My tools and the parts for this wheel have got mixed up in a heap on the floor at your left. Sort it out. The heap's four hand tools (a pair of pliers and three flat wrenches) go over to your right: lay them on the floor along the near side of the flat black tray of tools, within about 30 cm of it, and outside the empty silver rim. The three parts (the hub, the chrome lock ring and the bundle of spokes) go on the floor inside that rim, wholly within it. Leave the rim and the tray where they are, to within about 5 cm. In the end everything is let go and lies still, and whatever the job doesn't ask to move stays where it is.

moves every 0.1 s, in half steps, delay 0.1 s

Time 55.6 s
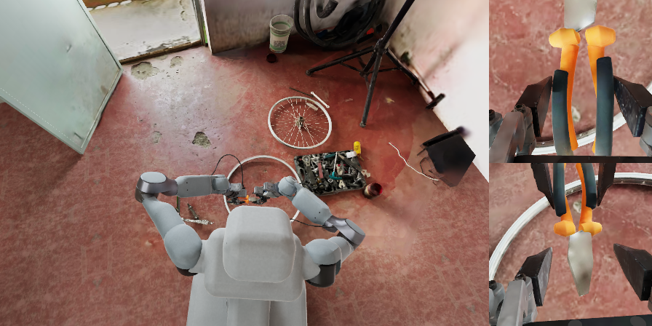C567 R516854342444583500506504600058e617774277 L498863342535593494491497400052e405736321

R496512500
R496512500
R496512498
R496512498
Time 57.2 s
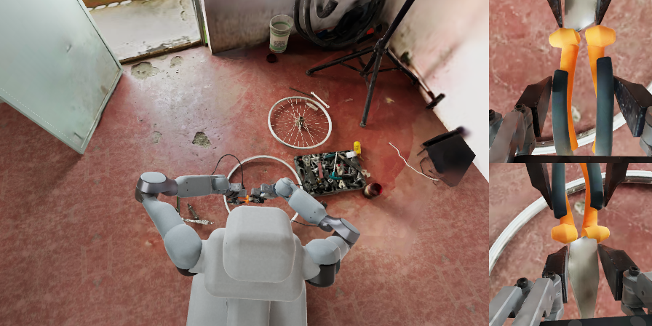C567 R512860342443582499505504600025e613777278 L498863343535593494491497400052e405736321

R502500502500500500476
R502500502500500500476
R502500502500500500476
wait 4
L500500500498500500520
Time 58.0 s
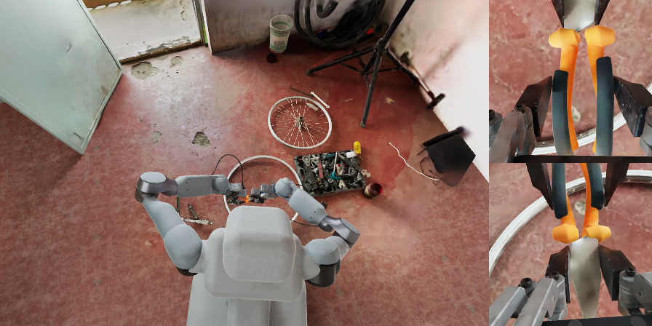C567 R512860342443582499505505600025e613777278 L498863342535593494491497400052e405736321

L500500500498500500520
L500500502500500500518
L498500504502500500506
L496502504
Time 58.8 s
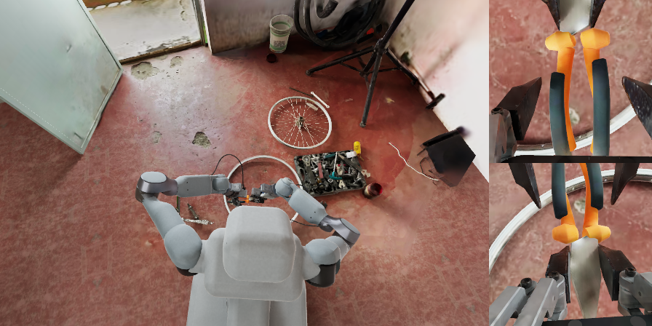C567 R513861342444583499505505600025e613777278 L498862342536593493490496401071e404734321

L476448505
L480448502
L488468501
L496490500e498484502
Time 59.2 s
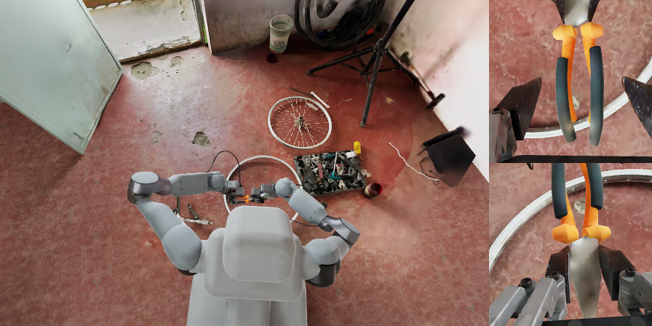C567 R513860342444583499505505600025e613777278 L494853343536593493491496401071e400730319

Le503492506
hold
hold
hold
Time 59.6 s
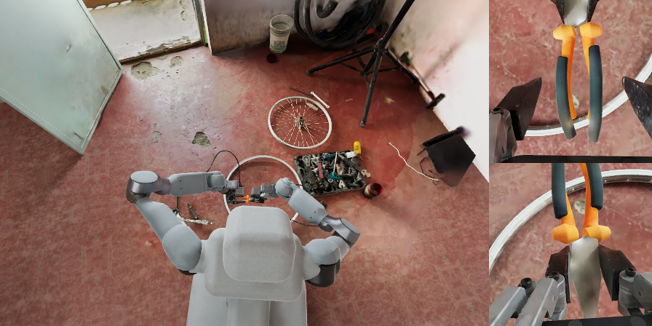C567 R513860342444583499505505600025e613777278 L494853342536593493491496401071e399728319

R502500502500502500490e500502498
R505500512500506502490e499504490
R514500523499514506490e498510480
R526502533497522510490e497514468
R541506542497528510490e496518458
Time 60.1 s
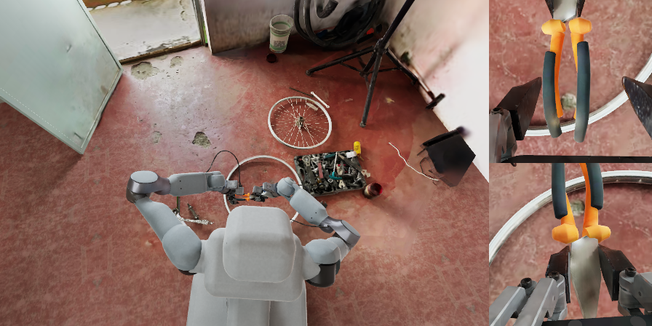C567 R515859347440580504514505599025e613778274 L494853343536593493491496401071e399728319

R560510550497532510490e495518450
R576512552497538512490e494520442
R600518552498544514490e493518434
R625526545495548513490e492516426
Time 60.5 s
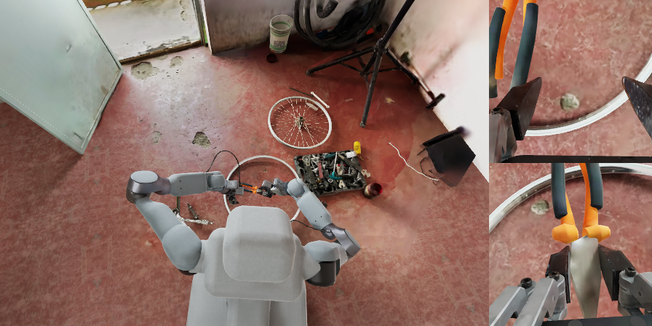C567 R529861358436574520538508592025e612781263 L494853343536593493491496401071e399728319

R651532536495552511490e492514424
R674536526495556509490e491510420
R696542505495558507490e491506416
R713544483496558504490e491500414
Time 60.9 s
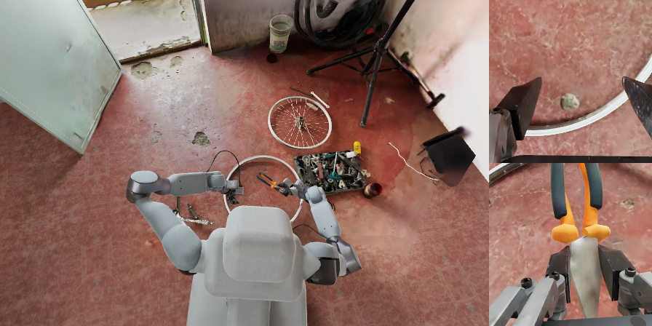C567 R558865364441571539565513575025e611783250 L494853343536593493491496401071e399728319

R727542460496558500490e491496414
R735540439496556498490e491492416
R737532418498554496490e491486420
R733526401497554494490e492484424
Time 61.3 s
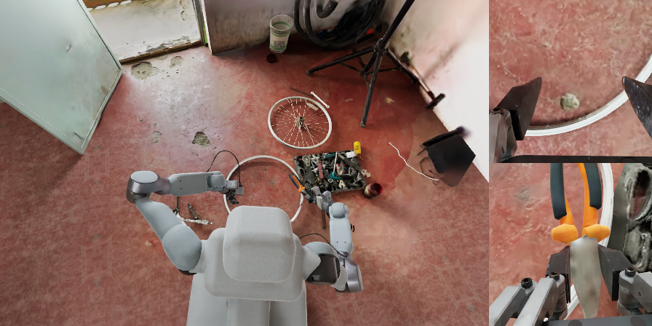C567 R608872354464571560591513539025e609782232 L494853343536593493491496401071e399728319

R719518386497550492490e492480428
R699508382497544490490e493480436
R678500382497540490490e494480444
R651494391499534492490e495482454
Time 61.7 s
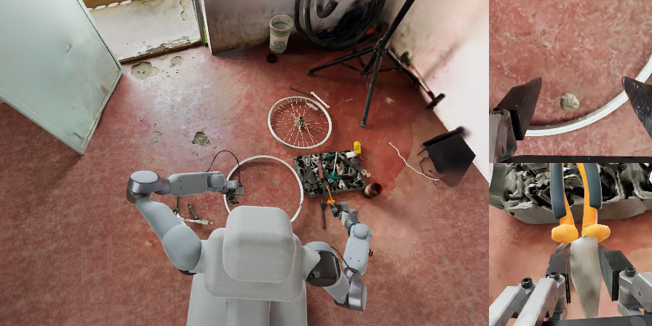C567 R645873336486573567599508512025e608779220 L494853343536593493491496401071e399728319

R621492407499526492490e496484464
R587494426497518494490e497488474
R549496454498512496490e496492484
R518500478e497498492
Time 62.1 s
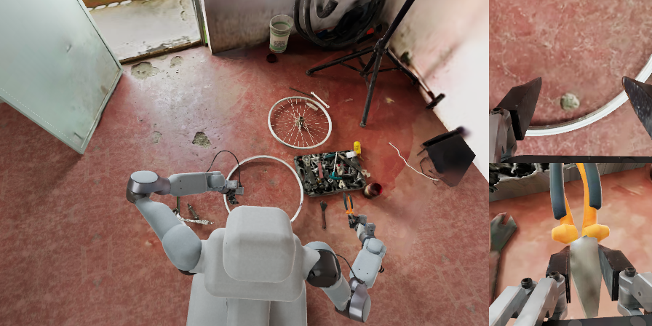C567 R668871319502574567600502494025e608776214 L494853343536593493491496401071e399728319

R501504492
R498504496
R498504496
R498504496
R498504496
R500504496
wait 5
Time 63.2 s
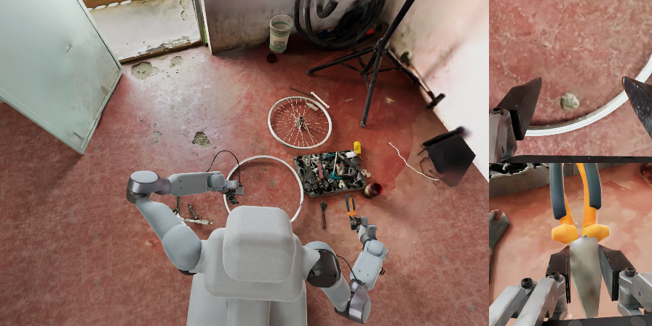C567 R668872318503574567600502493025e607776213 L494853343535593493491496401071e399728319

hold
R498512500
R498524500
R500530502
R502530502
R502530500
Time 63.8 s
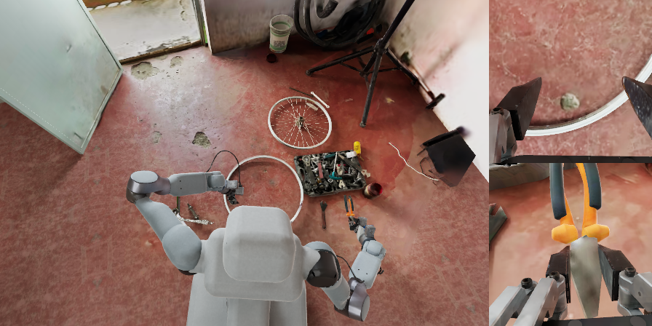C567 R668876318502574567600503494025e607777215 L494853343535593493491496401071e399728319

R502528500
R500520500
R500518502
R500520502
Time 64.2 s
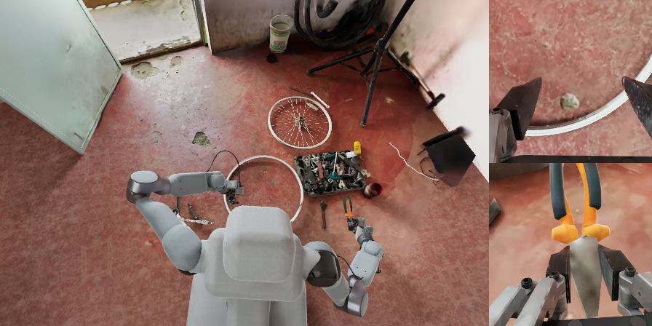C567 R668881318502574567600503494025e607778218 L494853343535593493491496401071e399728319

R500520500
R502520500
R502518502
R500514502
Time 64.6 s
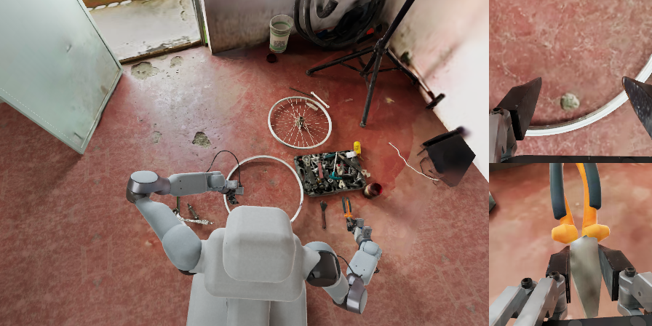C567 R668885318502574567600503494025e607779221 L494853343535593493491496401071e399728319

R500512502
R502512502
R500512502
R500510500
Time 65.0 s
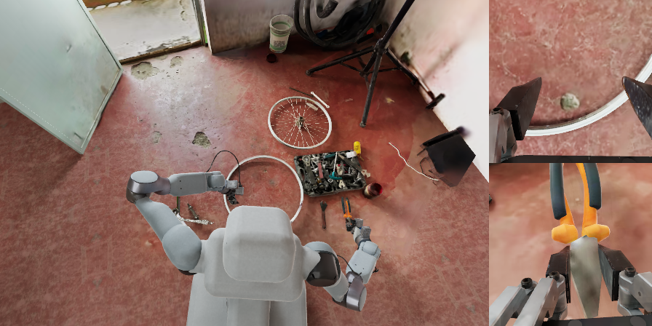C567 R668887318502574567600503494025e608780223 L494853343535593493491496401071e399728319

R500510500
R502510502
R500510502
R500510502
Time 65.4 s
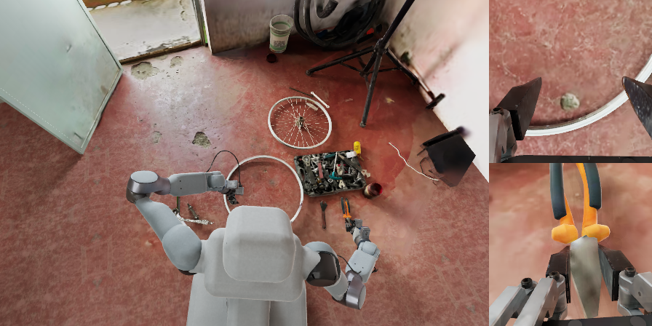C567 R668889318502574567600503494025e608781224 L494853343535593493491496401071e399728319

R500510502
R500510502
R500508502
R500508502
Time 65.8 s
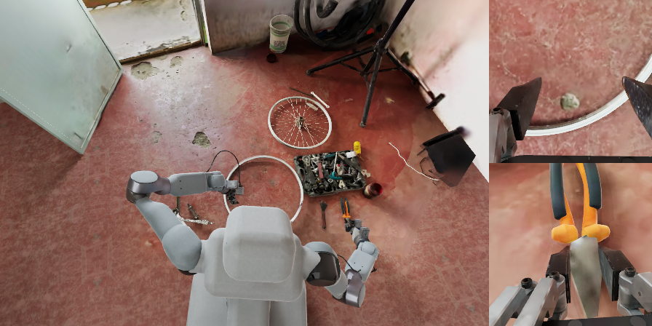C567 R668891318502574567600503494025e608781226 L494853343535593493491496401071e399728319

R500506502
R500504502
hold
hold
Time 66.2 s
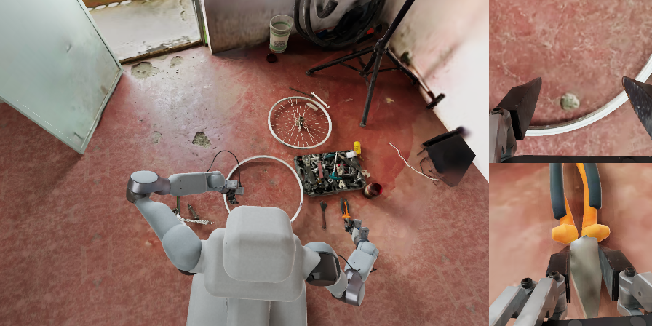C567 R668892318502574567600503493025e608781227 L494853343535593493491496401071e399728319

hold
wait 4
R500500500500500500518
R500500500500500500518
R500500500500500500516
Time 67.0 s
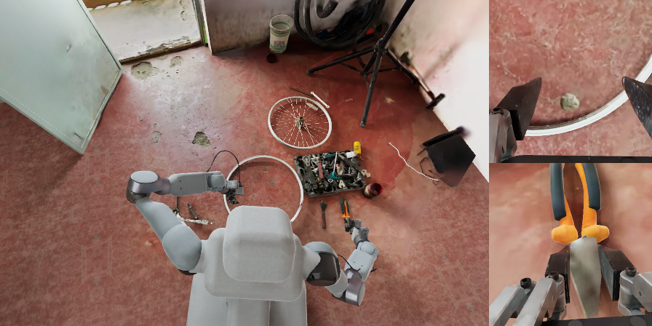C567 R668892319503574567600502494037e608782227 L494853343535593493491496401071e399728319

R500500498500500500506
hold
hold
hold
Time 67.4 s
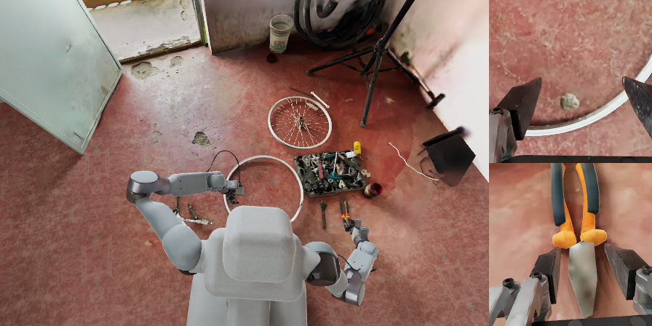C567 R668892319503574567600502494042e608781225 L494853343535593493491496401071e399728319

hold
R500478498
R500452498
R502424500500498500505
R500408504502498500505
R503398506502498498509
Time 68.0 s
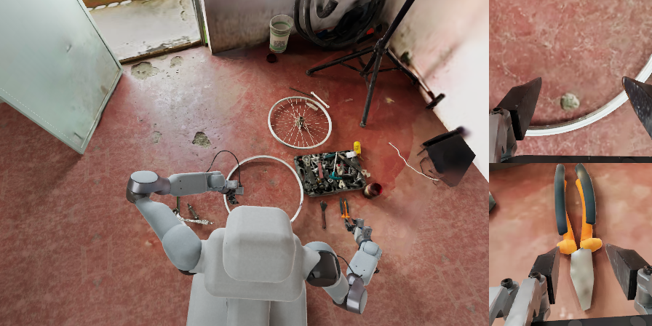C567 R668882318502574567600503493045e607778219 L494853343535593493491496401071e399728319

R498396504500498498507
R498400504500498498510
R499402506502498498507
R498442504
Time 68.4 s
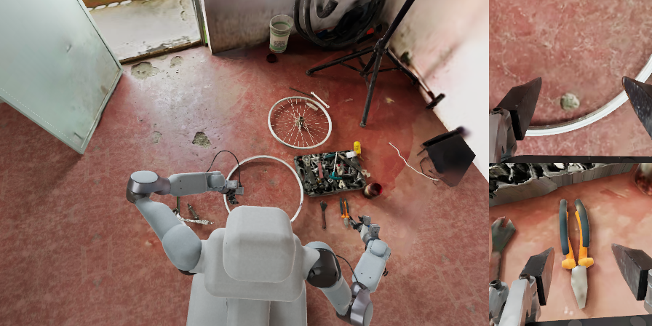C567 R668860318503574567600503493057e608773209 L494853343535593493491496401071e399728319

R500478504
hold
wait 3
L486504501e489500489
L448512504502498496500e464502464
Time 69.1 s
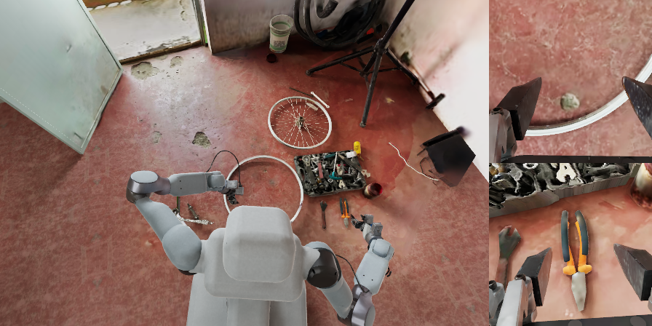C567 R668858319503574567600502494058e608771207 L493853343535593493490497401071e397728316

L393526499503494494500e434502425
L335540483504494498500e414496391
L296542453e409486367
L271538424501500506500e418470354
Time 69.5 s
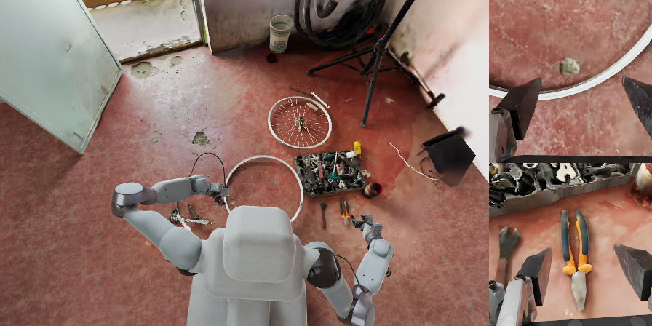C567 R668858319503574567600502494058e608771207 L470858341539592497491500400071e386727303

L262528399499504512500e432456354
L284514382496506515500e452450370
L325502392493506513500e471454399
L396498427493504509500e485470439
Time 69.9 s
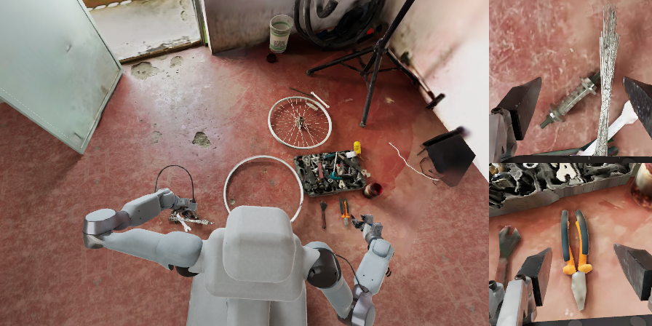C567 R668858319503574567600502494058e608771207 L424862321531595494487498401071e374719276

L459498470e495488476
L495498494
hold
hold
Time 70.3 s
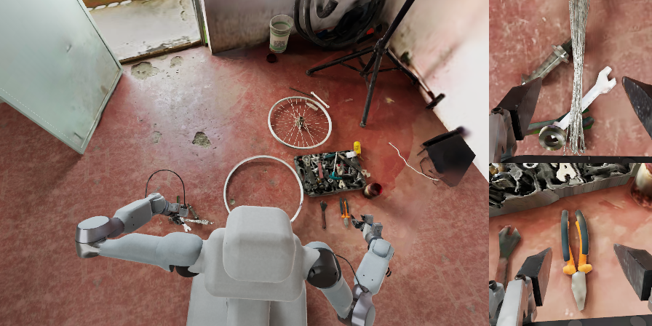C567 R668858319503574567600502494058e608771207 L415862315528596492486496401071e372716270

hold
L500512498500502498487
L500524498500502496487
L496532498500500498490
L494532499500500498500
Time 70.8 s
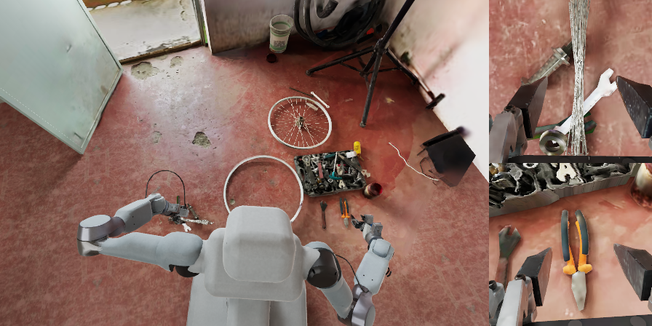C567 R668858319503574567600502494058e608771207 L416865315530595492485496401060e372718272

L496532498
L496528498
L496528496498500498483
L498530496498500496483
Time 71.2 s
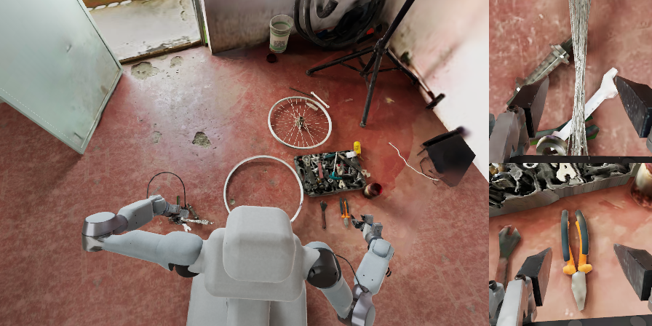C567 R668858319503574567600502494058e608771207 L416871315532594492485496401054e374721276

L494532499500500498488
L494532497
L496532496498500498500
L498528496
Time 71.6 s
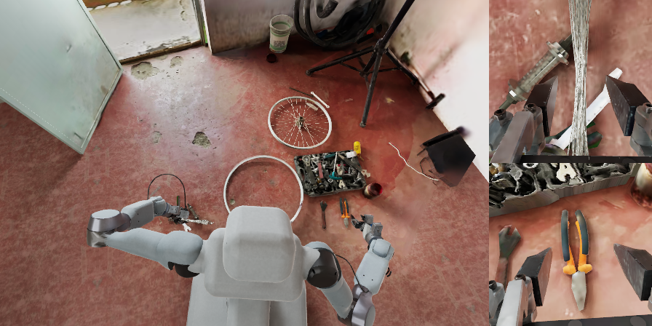C567 R668858319503574567600502494058e608771207 L415877315533594491484496401043e375725279

L494528501500500498494
L496528498500500498494
L494528497
L496524498
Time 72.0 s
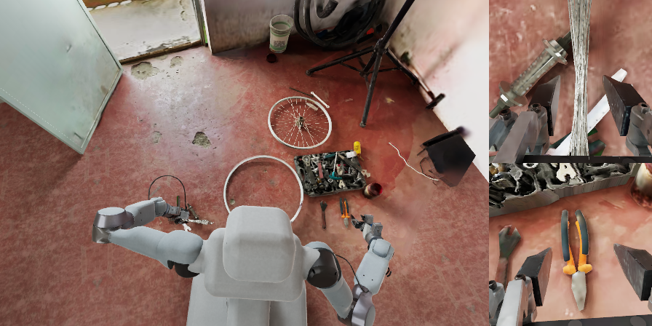C567 R668858319503574567600502494058e608771207 L415881315535593491484496401038e376728282

L496522498
L498520498
L498512498
L500510498
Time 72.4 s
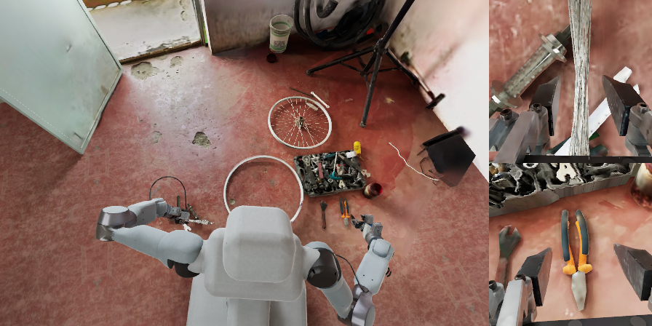C567 R668858319503574567600502494058e608771207 L415885315534593491484496401037e378731284

L500512498
L500514498
L498514498
L498514500
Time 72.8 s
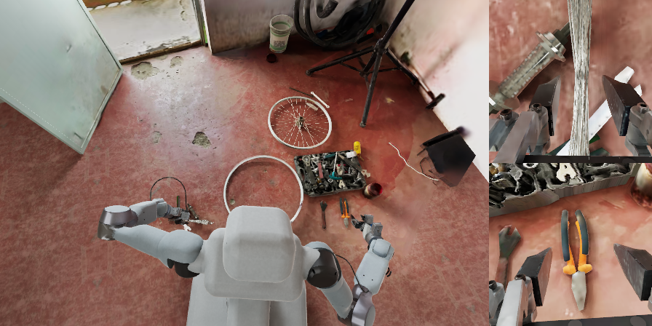C567 R668858319503574567600502494058e608771207 L415887315534593491484496401037e378732285

L500512498
L500510498
L500510498
L500508498
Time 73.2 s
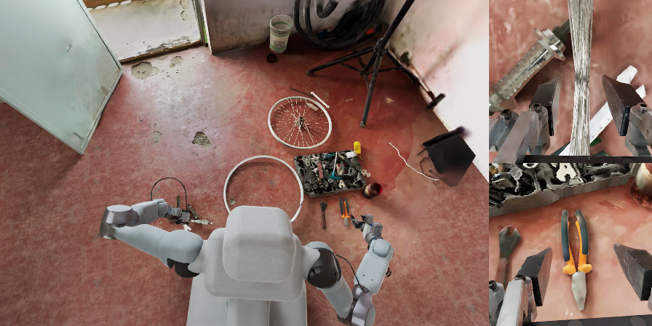C567 R668858319503574567600502494058e608771207 L415889315534593491484496401037e379734286

L500510498
L500510498
L500510498
L498510500
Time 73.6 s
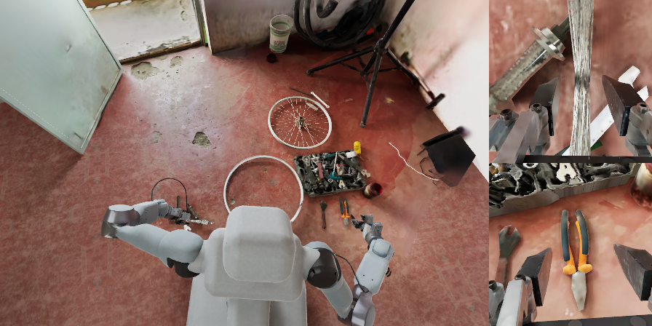C567 R668858319503574567600502494058e608771207 L415891315534593491484496401037e380735287

L500512500
L500512498
L500508498
L498504498
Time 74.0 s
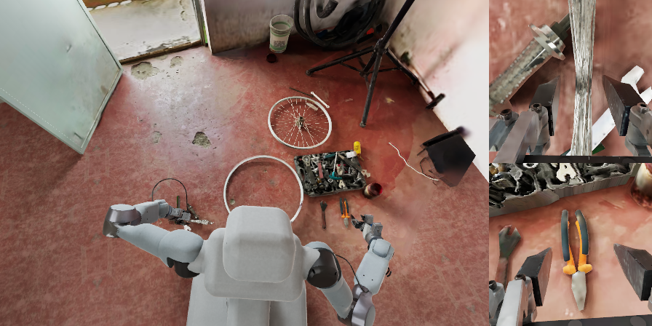C567 R668858319503574567600502494058e608771207 L415892315534593491484496401037e380736288

hold
hold
hold
L500500498500500500463
L500500500500500500463
